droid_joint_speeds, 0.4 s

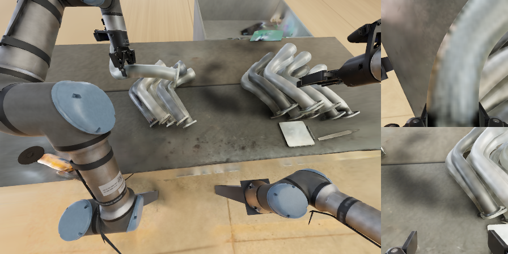R joints -73 -53 -111 -78 80 16, 372 -455 426, 49 -2 -87, -2 -100 1, 88. L joints -90 -127 -43 -127 92 -71, 609 259 289, -45 3 -89, 83 -34 -43, 58. Camera 81 -3 749, 42 -6 -91, -7 -100 3

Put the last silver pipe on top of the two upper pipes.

[0.00, 0.00, 0.00, 0.00, 0.00, 0.00, 0.00, -0.32, 0.06, -0.14, 0.17, 0.28, 0.67, 0.80]
